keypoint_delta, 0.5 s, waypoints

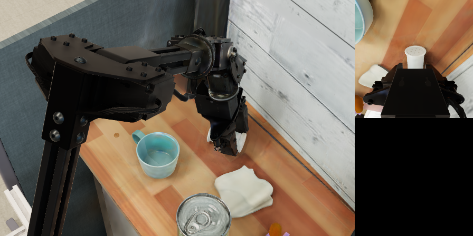R 79 594 455, 19 98 -7, 42 -2 91, 36. Camera 620, 0 77 64, 100 0 0

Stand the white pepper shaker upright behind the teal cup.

R453516521577467468577465477
